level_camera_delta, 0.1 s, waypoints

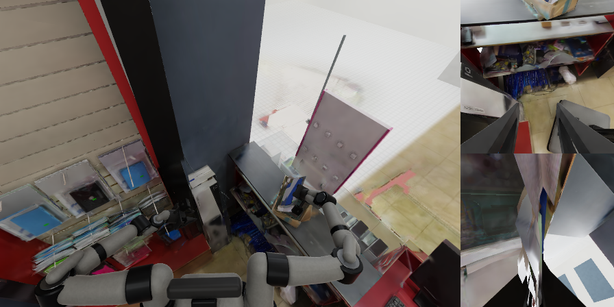R 356 991 579, -15 79 60, -86 -40 32, 4. L -180 941 424, 75 60 29, 36 -1 -93, 39. Camera 1159, 0 76 66, 100 0 0

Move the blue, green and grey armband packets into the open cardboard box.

R501505500500501500496 L500500500500500501501
